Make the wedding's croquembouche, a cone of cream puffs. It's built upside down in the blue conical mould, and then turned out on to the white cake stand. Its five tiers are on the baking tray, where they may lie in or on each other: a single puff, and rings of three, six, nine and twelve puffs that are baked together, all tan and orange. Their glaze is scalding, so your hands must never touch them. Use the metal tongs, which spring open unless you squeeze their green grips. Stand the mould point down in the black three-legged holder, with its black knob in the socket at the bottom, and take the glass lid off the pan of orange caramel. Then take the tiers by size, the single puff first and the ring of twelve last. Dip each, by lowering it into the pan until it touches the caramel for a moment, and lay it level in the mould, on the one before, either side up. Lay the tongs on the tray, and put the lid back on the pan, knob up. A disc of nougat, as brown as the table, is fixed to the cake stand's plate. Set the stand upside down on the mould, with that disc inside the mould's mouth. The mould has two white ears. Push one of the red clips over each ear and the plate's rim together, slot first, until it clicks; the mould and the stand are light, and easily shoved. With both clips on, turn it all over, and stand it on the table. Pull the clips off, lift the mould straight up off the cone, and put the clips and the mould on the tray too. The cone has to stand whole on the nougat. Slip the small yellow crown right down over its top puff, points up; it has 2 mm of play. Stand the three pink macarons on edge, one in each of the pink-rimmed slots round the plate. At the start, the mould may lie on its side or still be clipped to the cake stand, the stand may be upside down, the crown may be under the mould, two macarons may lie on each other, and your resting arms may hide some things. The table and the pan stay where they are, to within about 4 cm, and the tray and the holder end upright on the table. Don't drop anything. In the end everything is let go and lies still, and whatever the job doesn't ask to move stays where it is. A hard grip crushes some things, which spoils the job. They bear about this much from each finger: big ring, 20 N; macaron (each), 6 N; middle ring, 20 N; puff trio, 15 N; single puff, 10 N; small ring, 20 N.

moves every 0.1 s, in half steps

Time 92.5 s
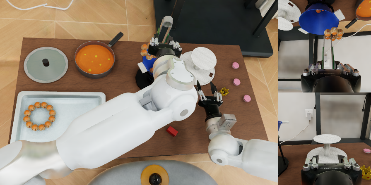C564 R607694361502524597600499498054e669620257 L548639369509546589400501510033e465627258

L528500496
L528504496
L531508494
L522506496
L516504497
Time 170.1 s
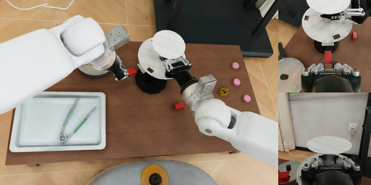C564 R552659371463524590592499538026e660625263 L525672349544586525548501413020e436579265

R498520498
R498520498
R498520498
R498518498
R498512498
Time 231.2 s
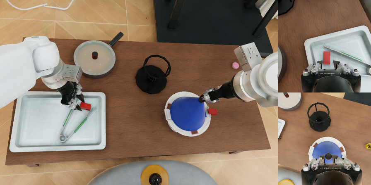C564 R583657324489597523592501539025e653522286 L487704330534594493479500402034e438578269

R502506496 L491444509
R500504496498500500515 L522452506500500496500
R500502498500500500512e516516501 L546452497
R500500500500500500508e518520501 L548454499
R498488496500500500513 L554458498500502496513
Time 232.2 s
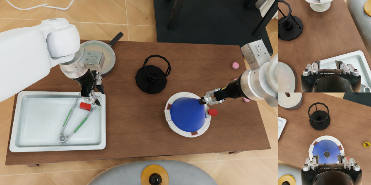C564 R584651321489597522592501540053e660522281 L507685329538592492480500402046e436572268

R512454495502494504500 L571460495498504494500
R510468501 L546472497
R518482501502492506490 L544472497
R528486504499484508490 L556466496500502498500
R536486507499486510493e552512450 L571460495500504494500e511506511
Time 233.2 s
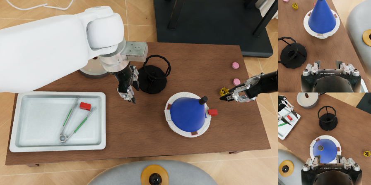C564 R594643322471594517578512561044e678525262 L534670327542590490478500402046e443571275

R527500512502492506500 L546472497500502496500
R529504510503484508500 L554468496
R533506512503484510500e518508475 L566460497500502496500
R523504510501492508500e495482490 L546472499
R525512510504490504500 L544474499500502496500
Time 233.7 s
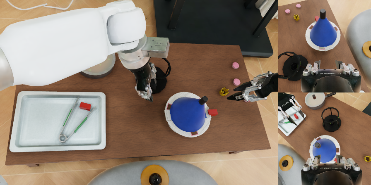C564 R599643323462591514568517572044e680524258 L546663326545589489477500403046e447569279

R523520510503484508500 L556468498
R523526510503486512500e498500506 L568460497500502496500
R519520509504492506500e483482513 L546470497
R524526504502490502500 L542474499500502496500
R516530507505484508500 L554468498
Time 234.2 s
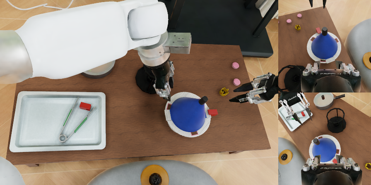C564 R602648323452587511555520581044e679524259 L559656325547587488476500403046e453568284

R520540507505484512500 L566462497500502496500
R516530505501492508500 L546472499
R516530507504494506500 L542474501
R511532509507486511500 L554468500500500498500
R516538507505486512500 L568460497500502494500e538472523
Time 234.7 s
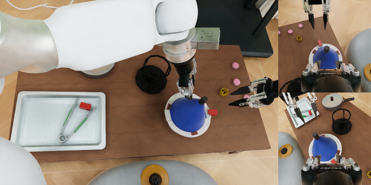C564 R605655323443582506541522589044e680531263 L574647324550586487475500403046e460567288

R515528509503492508500 L544472501e527468516
R517536509507488511500 L510492505
R519548511513478517500 L498502504
R527562510511478519500
R529564510511480521500 Le504474502
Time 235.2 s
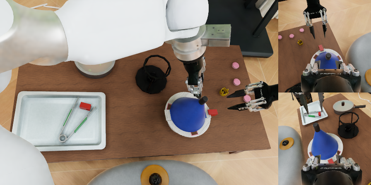C564 R608665324430571500520519596044e681542269 L578645324551585487475500403046e463563290

R529566510513480521500 Le506468502
R529566510515480519500 L496502504
R519544509509490509500e501558514
R519540509507492509500e504558506
R513532511511490517500 Le506470500
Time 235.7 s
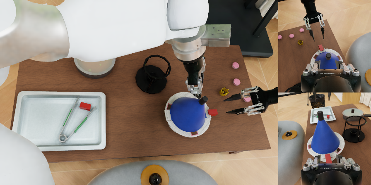C564 R612675325420560494501510599044e679557276 L578645324550585487475500403046e464560290

R521544510509492513500 Le508464501
R513528509506496506500 L494500504
R511522509506498504500e509544489
R509520509506498506500e513550483
R511518511505500508500 Le508472501
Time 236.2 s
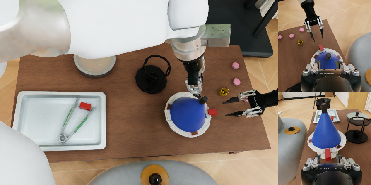C564 R614681325416554491493505600044e678569278 L577645324550585487475500403046e465556290

R511518511506498506500 Le510468501
R509518511506498504500
R509518509506498504500e507544484
R510518507504498506500e510550479
R509508513504504504500
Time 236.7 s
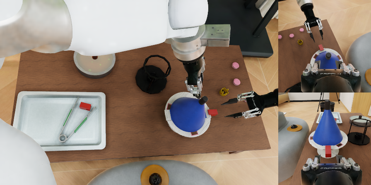C564 R615685325414550488487502599044e678578277 L577645324550586488475500403046e466553290

R509506511 Le508478501
R505500508 Le508480501
R506500506
R506500506
R506500506
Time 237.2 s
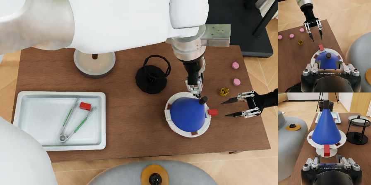C564 R616685326414550490488501599044e678578277 L577645325550586488475501403046e467551291

R504502502
hold
hold
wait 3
L512518495502498502500
L523532490
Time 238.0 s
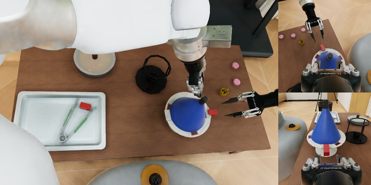C564 R616685326414550490489500599044e678578276 L579647325550586490476502403046e468551291

L526538480
L515528487
L511522493
L508522497e514498505
L508522495e514496505
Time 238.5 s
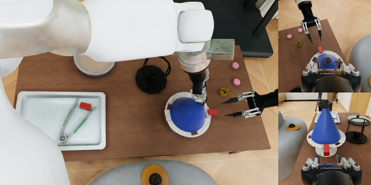C564 R616685326414550490489500599044e678578276 L583653322550586489476501403046e471554293

L504518498
L504512500
L506514498
L504514498
L502508498500498500460
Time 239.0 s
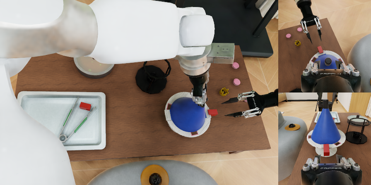C564 R616685326414550490489500599044e678578276 L584656322550586489476502403041e473554294

L500504500500498500460
L500502496498500500466
L498502498498500500481
L498502498498500500481
L500502498500500500481
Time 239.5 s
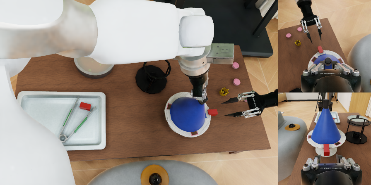C564 R616685326414550490489500599044e678578276 L584656322550586489476501403021e473554294

L500504500
L500506500
L500506500
L500506500e506494500
L500506500e506492500
L496506500
L496506500
L496506502
L496506502
L496506500
R486506497500498498500 L496506500
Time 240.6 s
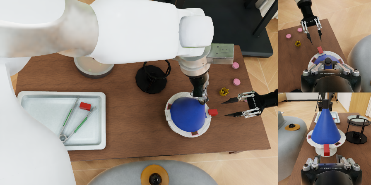C564 R616686326414551491489500599044e678579276 L585656322550586489476501403021e473554294

R476512492500496494500 L496506502
R473512490500494496500 L496506502
R475508492500496498500e507514488 L496506500
R480508495e509520483 L496506500
R482502503 L496506502
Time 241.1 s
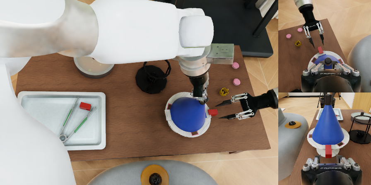C564 R611689324416553489487501599044e679580275 L585656322550586489476501403021e473554294

R486506501 L496506502
R486508497 L496506500
R484508497e503518490 L496506500
R484506497e505520486 L496506502
R490500501502500502465 L496506502
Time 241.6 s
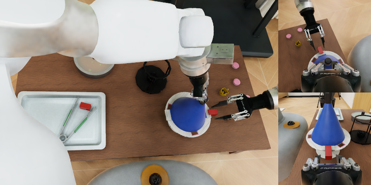C564 R608690324416553488487501599039e679583274 L585656322550586489476501403021e473554294

R498500500502500500465 L496506500
R500500500500500500476 L496506500
R500498500500500500491 L496506502
R500498502500500500491 L496506502
R500498502500500500491 L496506500
L496506500
L496506502
L496506502
L496506500
L496506500
L496506502
L496506502
L496506500
R512500501 L496506500
R522500502 L496506502
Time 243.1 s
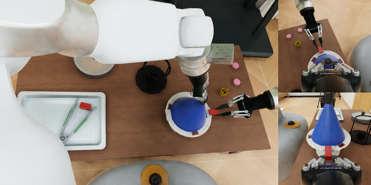C564 R609690324416553488486500599019e680583273 L585656322550586489476501403021e474554294

R520502503 L496506500
R520502503 L496506500
R518500501e507516482 L496506500
R516500499e510520479 L494506500
R516500501 L494506502
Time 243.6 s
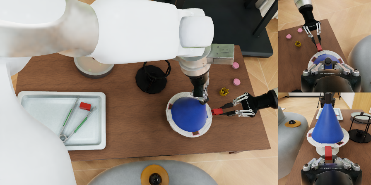C564 R613689325416553489486500599019e681585271 L585656322551586489476501403021e474554294

R518502499 L494506502
R518504497 L494506500
R512504497 L494506500
R504504496e503508492 L494506502
R502504496e503508492 L494506502
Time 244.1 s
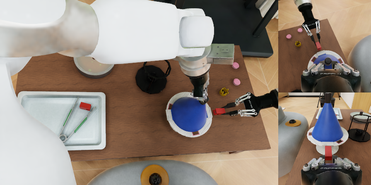C564 R615689325416553489487500599019e681586270 L585656322551586489476501403021e474554294

R502504496 L494506500
R502504496 L494506500
R502502498 L494506500
L494506500
L494506500
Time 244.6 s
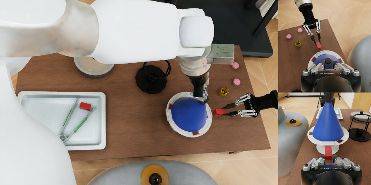C564 R615690325416553489487500599019e681586270 L585656322551586489476501403021e474553294

L494506500
L494492502
L494480500
L496448500
L502422502
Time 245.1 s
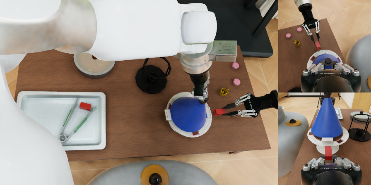C564 R615690325416553489487500599019e681586270 L584651321549586488477500403021e473550293

L506406506
L506406504
L504406504
L504406504
L484420503502498498490
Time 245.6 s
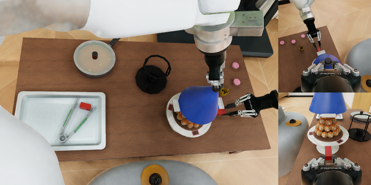C564 R615690325416553489487500599019e681586270 L583629322549586489477500403021e470539289

L464434501502496498490e470444466
L442460500500492500490e459450461
L430482501502492502490
L426492499502492500490
L456492497
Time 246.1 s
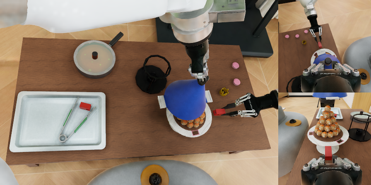C564 R615690325416553489487500599019e681586270 L568623322550586492484501401021e459531280

L458490497500496498490e474476470
L442490496500494500490e465474461
L423490504502492502490
L456492499
L458492497502496498490
